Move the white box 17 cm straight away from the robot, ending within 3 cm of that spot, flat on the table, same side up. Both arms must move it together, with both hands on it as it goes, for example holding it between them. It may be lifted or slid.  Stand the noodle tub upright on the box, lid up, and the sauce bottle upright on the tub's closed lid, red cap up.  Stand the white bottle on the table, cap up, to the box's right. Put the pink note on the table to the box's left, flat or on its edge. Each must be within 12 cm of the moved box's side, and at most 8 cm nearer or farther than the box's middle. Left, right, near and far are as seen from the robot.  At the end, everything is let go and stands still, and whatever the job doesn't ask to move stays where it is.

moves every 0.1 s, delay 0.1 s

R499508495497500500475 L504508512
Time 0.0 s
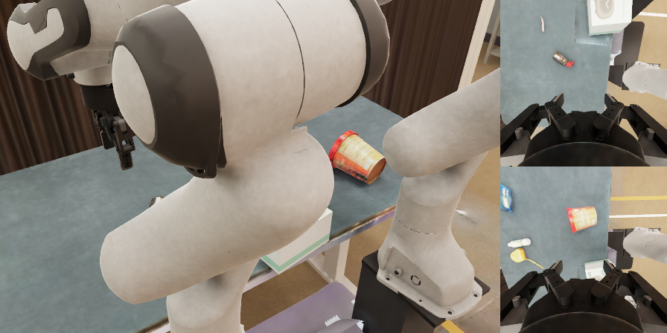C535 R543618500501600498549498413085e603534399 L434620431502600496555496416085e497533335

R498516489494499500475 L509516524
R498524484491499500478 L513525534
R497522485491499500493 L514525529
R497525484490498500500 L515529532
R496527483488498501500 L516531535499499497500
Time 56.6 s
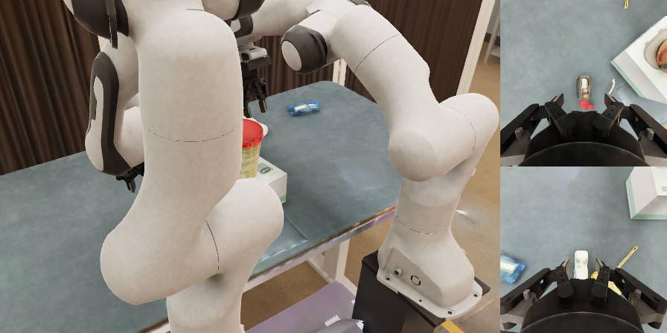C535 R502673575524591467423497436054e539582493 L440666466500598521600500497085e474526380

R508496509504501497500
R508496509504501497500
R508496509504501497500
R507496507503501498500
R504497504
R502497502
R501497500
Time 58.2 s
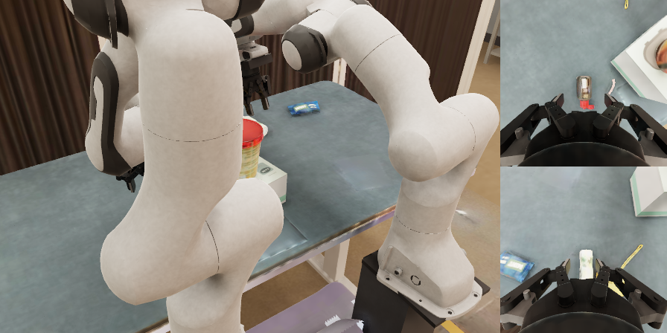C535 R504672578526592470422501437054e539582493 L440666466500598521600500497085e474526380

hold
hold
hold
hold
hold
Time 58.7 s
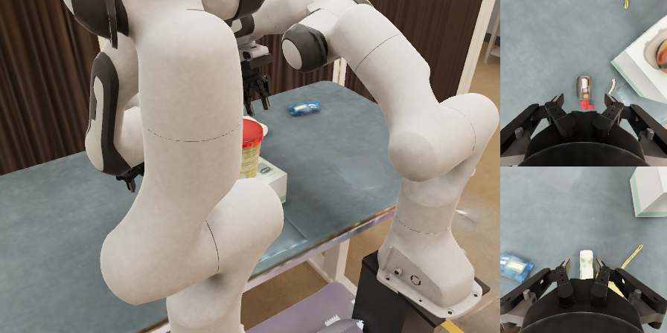C535 R504672577526592470422501437054e539581493 L440666466500598521600500497085e474527380

hold
R497507496500500500508 L500515500
R496514492499500500508 L500529499500498500500
R496515491498500500507 L501530499
R496517492 L503535498
R496517495 L503533499
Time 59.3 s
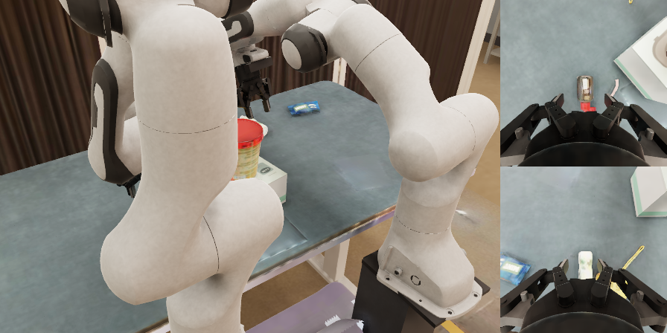C535 R504675576526591469422501437062e539581493 L439671466499598521600501497085e471528385

R496517498 L502528501500497498500
R496520499 L502523503501497498500
R495521500 L502518506
R495522501 L503514508
R495518501 L502509507
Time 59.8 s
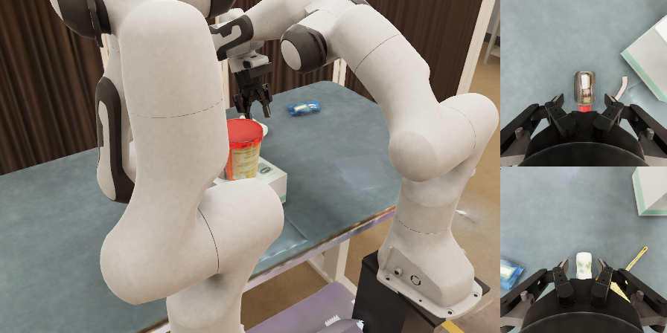C535 R504679574526591469422501437062e538582493 L440682465499598520600501498085e465531394

R495517502 L501507506
R495515502 L500507506
R495516502 L499507505
R494516502 L499508505
R494516502 L499508505
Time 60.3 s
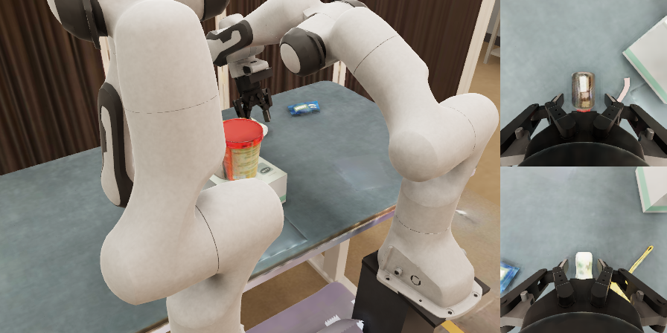C535 R504683574527591469423501437062e538584493 L440685466500598520600501498085e463533398

R494514502 L500506505
R495511502 L500503505
R495509503 L500501505
R494507503 L500499505
R494507503 L500498504
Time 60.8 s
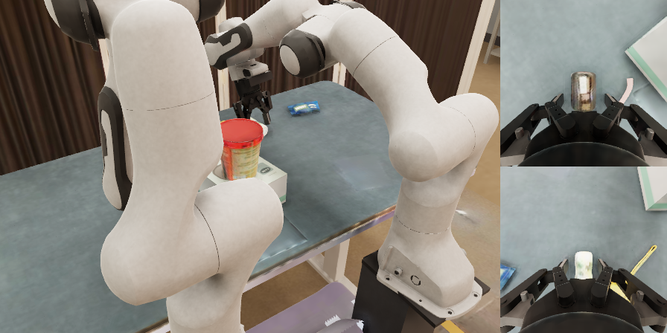C535 R504685574527591469423501437062e538585493 L440687466500598520600501498085e461535400

R494507503 L500498504
R494507503 L500498504
R494507503 L500498503
R495507503 L500498503
R495506503 L500498503
R496504503 L500498503
R497501502 L500498503
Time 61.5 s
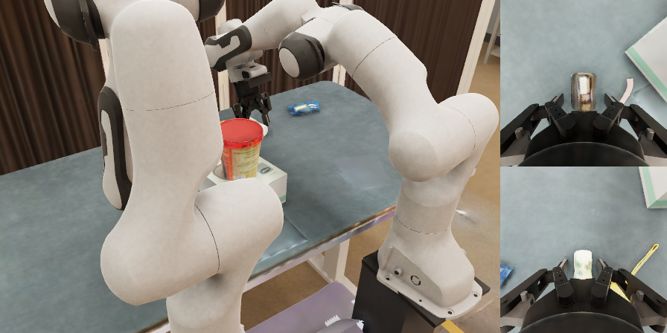C535 R504687574527591469423501437062e538586494 L440687466500598520600501498085e461535400

R497500502 L500499503
R498499502 L500499502
R498499501
R498500501
hold
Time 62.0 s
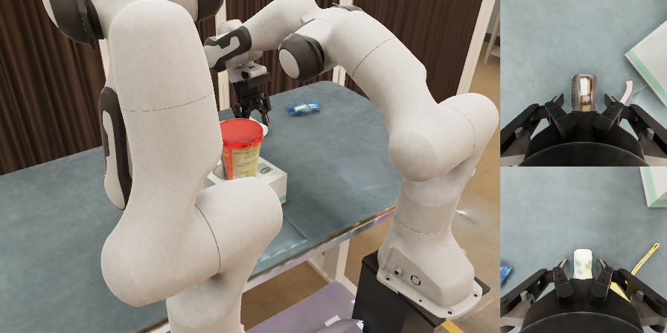C535 R503687575527591469423502437062e537587494 L440687467500598521600500500085e461535400

hold
hold
hold
hold
hold
hold
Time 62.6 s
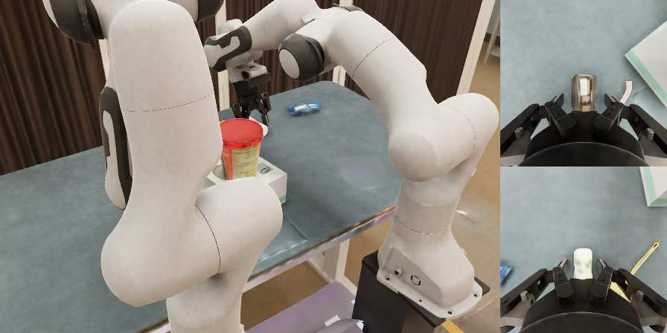C535 R503687575526591469422501437062e538587494 L440687467500598521600500500085e461535400

hold
hold
hold
R501499499
R501499499
R501499499500499499460 L500500500500500500460
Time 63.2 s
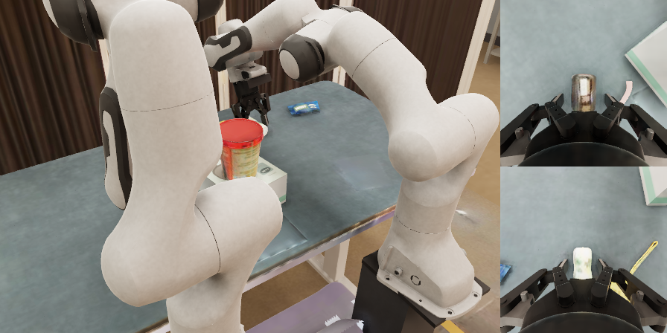C535 R503687575525591469422500437062e538587494 L440687467500598521600500500085e461535400

R501499499500499499460 L500500500500500500460
R501499499500499499460 L500500500500500500460
R501499499500499499460 L500500500500500500460
R501499499500499499464 L500500500500500500460
R501499499500499499464 L500500500499500500460
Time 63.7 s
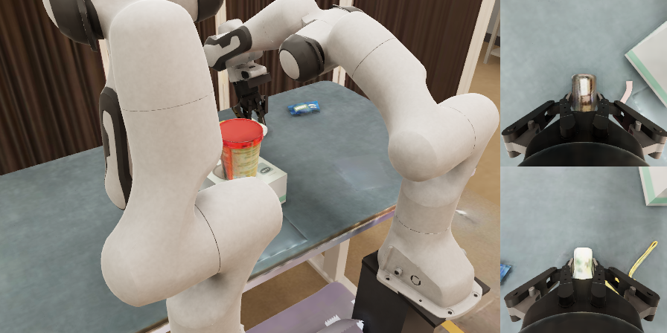C535 R503687575525591469422500437036e538587494 L440687467500598521600500500047e461535400

R501499499500499499464 L500500500499500500460
L500500500499500500460
hold
hold
hold
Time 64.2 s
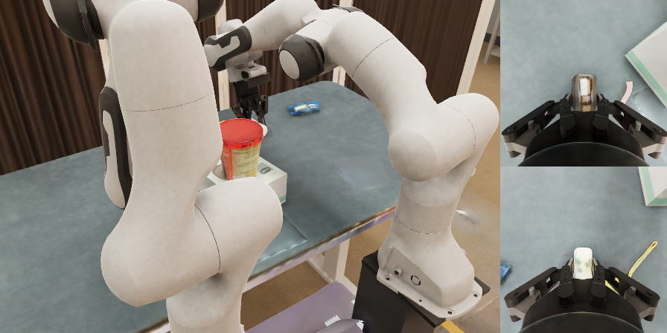C535 R503687575526591468422500437036e538587494 L440687467500598521600500500047e461535400

R502499500
R503490500501498502490 L501489498498499499490
R503480499501497504490 L501477498496497497490
R504471497502496507490 L501465498495496496490
R504464495503495509490 L501454498495495496490
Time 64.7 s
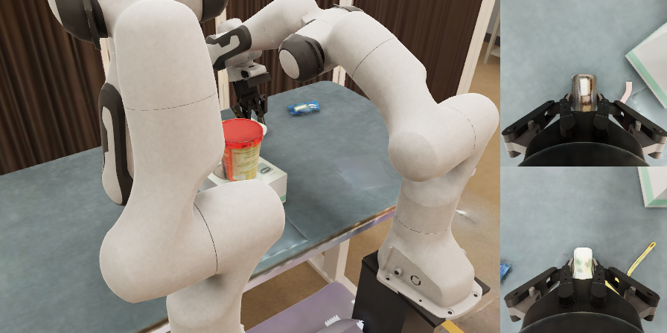C535 R502686575525592469423499436036e538586494 L440686467502598518600497501047e463534399

R507468488503494511490 L501444499495494496490
R508474480503493513490 L501438497493493495490
R509484472503492515490 L501436496492492494490
R509490466503492517490 L500436495491491494490
R508493468502494514490 L499451495493493496490
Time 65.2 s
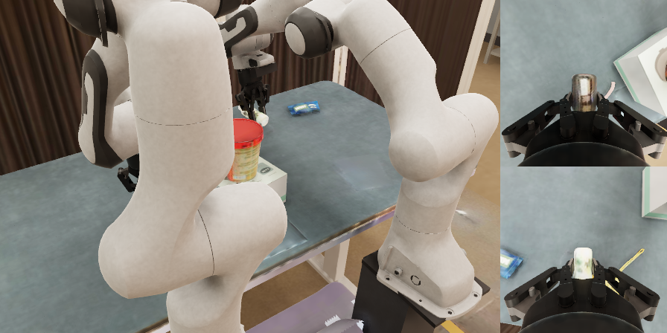C535 R503677575517596476429494430036e541572489 L441670468512599508599488510047e469529387

R509494467502494514490 L498453495492493496490
R508494467503493515490 L497454493491492496490
R507495470503494515490 L496457493491492496490
R508494468503494516490 L494452494490492496490
R509493467504493517490 L493448494489491496490
